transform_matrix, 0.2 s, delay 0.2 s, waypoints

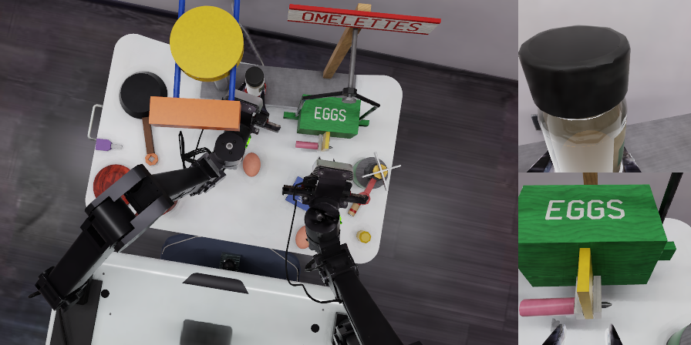R 345 -194 124, 86 3 -51, 3 -100 0, 25. L 495 -14 81, 97 -17 -18, -18 -98 0, 38. Camera 262 -67 999, 5 1 -100, 16 -99 0
right matrix: 0.507 0.032 0.861 0.345 0.020 -0.999 0.026 -0.194 0.862 0.004 -0.507 0.124; gripper: 0.025
left matrix: 0.178 -0.178 0.968 0.495 -0.035 -0.984 -0.174 -0.014 0.983 -0.003 -0.182 0.081; gripper: 0.038

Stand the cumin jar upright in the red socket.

right matrix: 0.503 0.036 0.863 0.345 0.021 -0.999 0.029 -0.193 0.864 0.004 -0.504 0.124; gripper: 0.023
left matrix: 0.177 -0.187 0.966 0.495 -0.028 -0.982 -0.185 -0.014 0.984 0.005 -0.179 0.067; gripper: 0.000
